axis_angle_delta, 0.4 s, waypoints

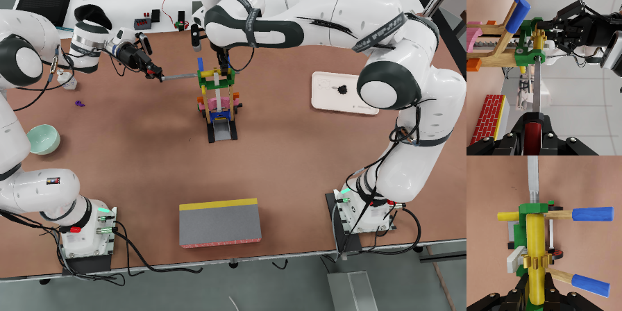R 425 -31 299, -2 -2 -100, 100 5 -2, 22. L 439 206 291, -66 -75 4, 4 2 100, 22. Camera -264 -18 1050, 42 -2 -91, -8 -100 -1

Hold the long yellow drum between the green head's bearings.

right rotation: 0.19 0.97 0.13 0.1; gripper: 0.0
left position: 0.0 -1.1 -0.1; rotation: -0.07 -0.32 -0.94 0.2; gripper: 0.0
